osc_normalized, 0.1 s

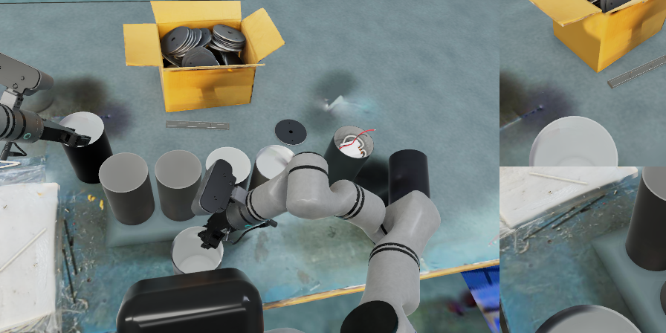R 296 -63 150, 20 42 -89, 90 -44 -1, 8. L 515 179 227, 46 -34 -82, -59 -81 0, 36. Camera -19 -9 889, 52 -20 -83, -19 -97 12

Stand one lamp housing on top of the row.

[-0.004, -0.001, 0.071, 0.000, 0.000, 0.000, 1.00, 0.005, -0.005, 0.009, -0.006, -0.002, -0.004, -0.15]
